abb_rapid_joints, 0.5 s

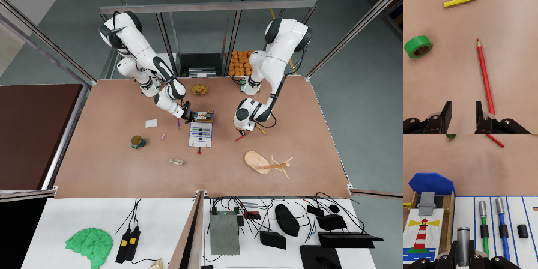R joints 48 15 -2 -128 77 156 -109, 403 -52 130, 3 61 -79, 100 -5 0, 17. L joints -14 18 -12 -119 17 124 -148, 494 333 109, -10 24 -96, 94 35 -1, 34. Camera 859 38 1039, -33 -2 -94, 0 100 -2
T_ROB_R: MoveAbsJ [48.2,14.8,-1.7,-128.4,76.9,155.8,-109.3], vmax, fine, tool0;
T_ROB_R: g_MoveTo 17.1;
T_ROB_L: MoveAbsJ [-13.8,18.5,-12.3,-119.1,17.3,124.3,-148.1], vmax, fine, tool0;
T_ROB_L: g_MoveTo 33.6;

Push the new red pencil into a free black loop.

T_ROB_R: g_MoveTo 0.0;
T_ROB_L: MoveAbsJ [-15.7,25.7,-8.3,-110.6,16.6,120.2,-153.5], vmax, fine, tool0;
T_ROB_L: g_MoveTo 33.8;
